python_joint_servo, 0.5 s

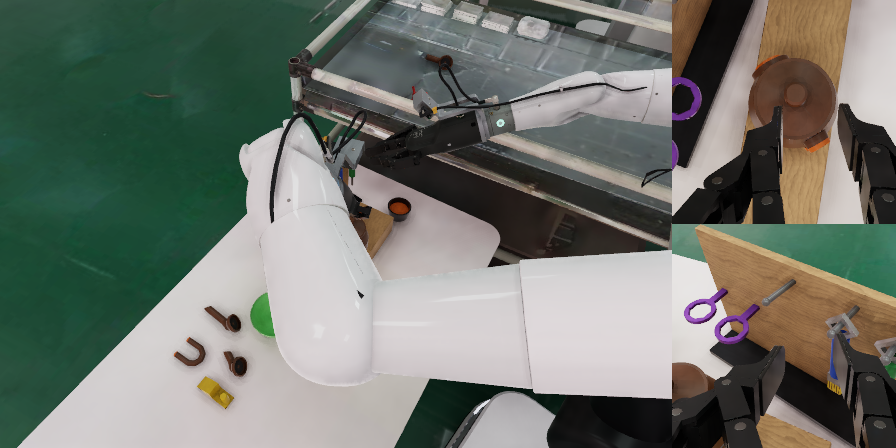R joints 41 -49 -33 80 -75 -22 29, 548 -109 233, 71 57 -41, 59 -80 -10, 29. L joints -90 61 58 -66 95 73 -48, 489 42 226, 17 -52 -84, -94 -35 2, 31. Camera 135 486 928, 40 -46 -79, -75 -66 0
right.servo_j([0.712, -0.858, -0.582, 1.402, -1.316, -0.392, 0.504])
right.gripper.move(0.029)
left.servo_j([-1.574, 1.056, 1.018, -1.154, 1.658, 1.273, -0.846])
left.gripper.move(0.031)

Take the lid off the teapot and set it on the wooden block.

right.servo_j([0.673, -0.954, -0.728, 1.363, -1.596, -0.092, 0.701])
left.servo_j([-1.580, 1.116, 1.061, -1.126, 1.732, 1.252, -0.893])
